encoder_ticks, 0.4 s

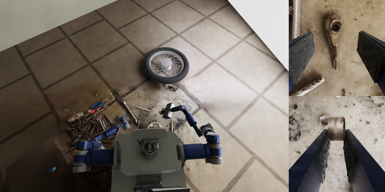R joints -66 76 64 -49 57 52 -72, 499 -185 68, 23 47 -85, 91 -42 2, 15. L joints -100 -91 146 -65 18 74 -100, 448 266 48, 33 26 -91, 63 -78 0, 52. Camera -140 31 1600, 49 -3 -87, -6 -100 0
1300,2909,2773,1495,2692,2642,1224,15,908,1011,3714,1306,2251,2895,908,52

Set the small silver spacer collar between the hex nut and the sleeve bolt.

1275,2901,2794,1512,2680,2611,1246,0,908,1011,3714,1306,2251,2895,908,52
